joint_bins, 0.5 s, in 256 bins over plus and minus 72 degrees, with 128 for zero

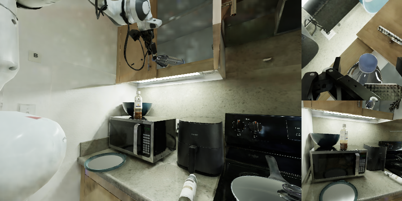R joints 22 -6 -19 -80 3 123 52, 659 35 699, 74 11 -67, 48 61 63, 88. Camera -40 -298 377, 90 43 5, 43 -90 2

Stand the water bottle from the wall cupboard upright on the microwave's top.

128 129 128 128 129 129 128 255
